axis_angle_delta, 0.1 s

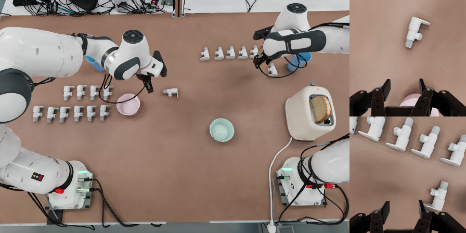R 543 -421 97, -1 -3 -100, 35 -94 2, 58. L 420 170 109, 1 -3 -100, -94 -34 1, 58. Camera -88 40 1025, 35 0 -94, -1 -100 -1

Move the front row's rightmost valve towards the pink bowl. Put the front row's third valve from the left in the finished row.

right position: 1.6 -3.3 0.1; rotation: 0.19 -0.03 -0.98 8.2; gripper: 5.8
left position: 1.2 -4.6 -1.4; rotation: 0.23 0.05 -0.97 7.7; gripper: 5.8
